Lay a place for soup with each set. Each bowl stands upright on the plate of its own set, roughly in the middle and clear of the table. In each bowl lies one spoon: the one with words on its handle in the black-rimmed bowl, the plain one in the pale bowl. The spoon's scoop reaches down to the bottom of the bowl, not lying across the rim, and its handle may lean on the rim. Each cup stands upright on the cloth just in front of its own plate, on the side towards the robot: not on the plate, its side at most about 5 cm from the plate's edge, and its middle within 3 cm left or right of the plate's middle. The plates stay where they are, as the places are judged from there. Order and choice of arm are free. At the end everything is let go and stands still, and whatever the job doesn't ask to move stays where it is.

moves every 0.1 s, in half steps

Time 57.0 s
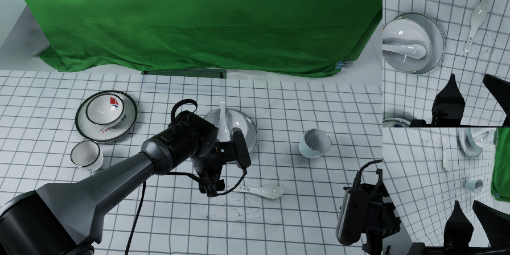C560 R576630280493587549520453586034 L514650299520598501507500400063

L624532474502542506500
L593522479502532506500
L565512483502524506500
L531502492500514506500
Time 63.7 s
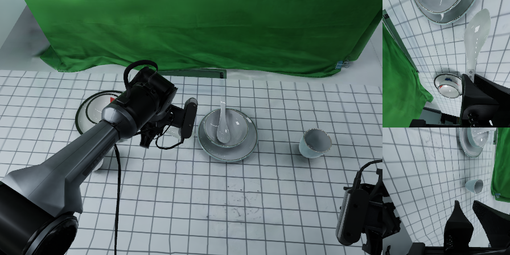C560 R576630280493587549520453586034 L471638330484595527474522406015

L359464575508510531490
L359470577509510533490
L359480577505512534490
L359488577501514536490
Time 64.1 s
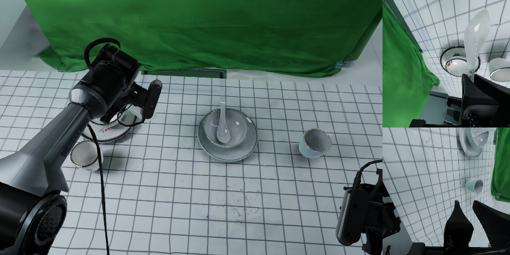C560 R576630280493587549520453586034 L447632343470589533467523408015

L359494577499516534490
L361500577499518534490
L381520567498516530490
L403540564498518526490
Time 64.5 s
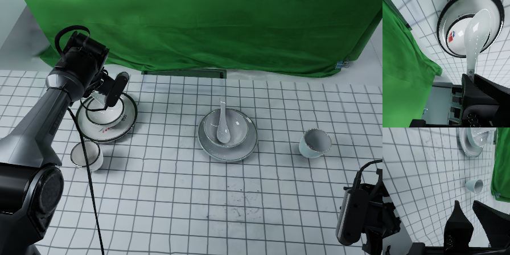C560 R576630280493587549520453586034 L425631353457584534458515410015

L439568547499514518490
L467586535499512512490
L489588519498508506490
L499586510
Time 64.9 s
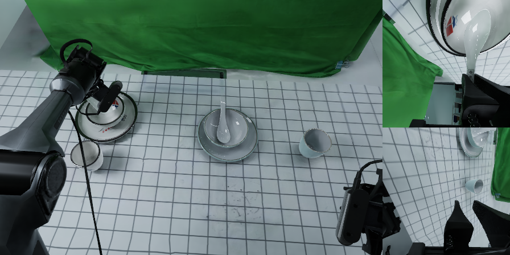C560 R576630280493587549520453586034 L418642358453581536453512412015

L502564506
L504546506
L504530504
L504522504
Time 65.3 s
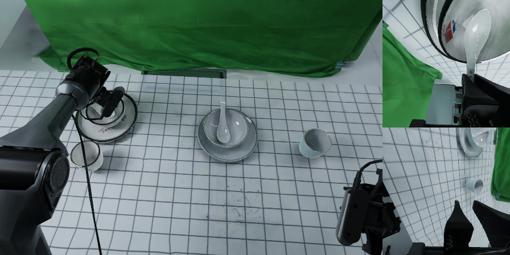C560 R576630280493587549520453586034 L418647358453581536453512412015

L504520502498504500520
L504518502498504500520
L504518502498504500515
L504518500
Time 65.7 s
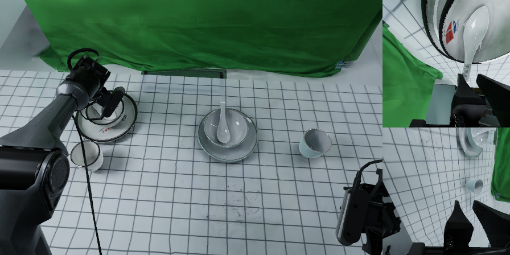C560 R576630280493587549520453586034 L418647358454581537453513413033

L502516500
L502512500
L502506500
hold
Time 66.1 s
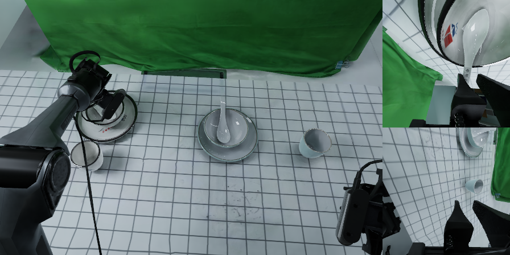C560 R576630280493587549520453586034 L419649358454581536452512413033

hold
hold
hold
R503504518498506506540 L502490496
R507510536495512512540 L504480494
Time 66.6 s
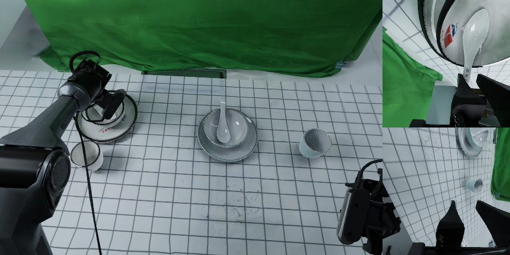C560 R576629280494587549521453586048 L419649358454581536452512413033

R514518575490524529540 L496458476503494492500
R516528609485534543531 L489438461507488485500
R520536637484542553518 L471428434514474469500
R522542651482544560506 L447430410517464459500
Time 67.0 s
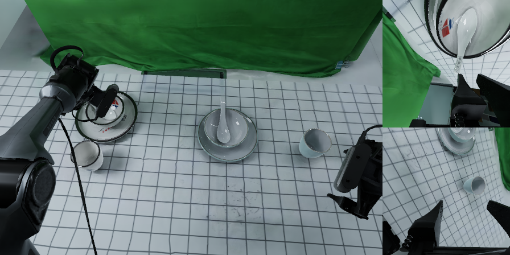C560 R580635297482589541547471584098 L416641352459583537461521410033

R521546647484542557500 L430440393522454448500
R521548639484540555500 L425446389528450444500
R514540601487530545500 L430454397532450445500
R508530574491522535500 L437460407534452447500
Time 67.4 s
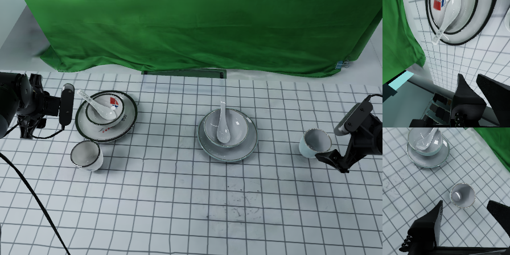C560 R584643319467585540569493572098 L402633333472588538497539408033

R501516536494510521500 L453468433529464460500
R497508514497504512500 L468474454522474470500
R496504502496502506500 L488482479515486485500
R496502498 L500488494509494491500
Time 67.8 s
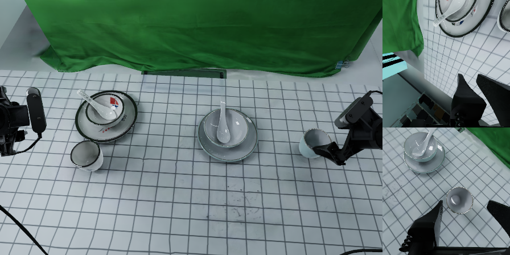C560 R584644322464584541572497570098 L396630325479588543516547413033

R496502498 L504490502506498496500
R496504498 L504490504
R498504498 L502490502
L502490502
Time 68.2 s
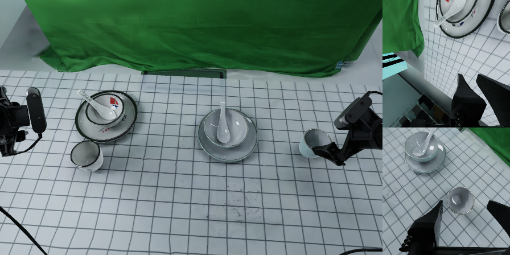C560 R584645322463584539571499570098 L396630325480588544517547413033

L502492502
L502494502
L500496502
hold
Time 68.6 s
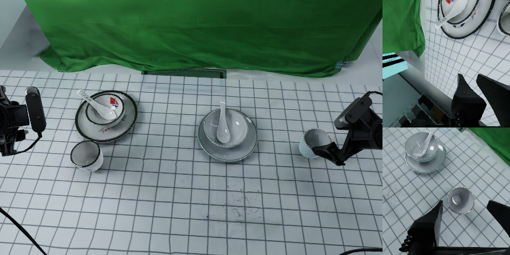C560 R583645322463584539572499570098 L397630325481587545517548414033

hold
R498510502
R494520504
R490540507
R485558509
R483568511
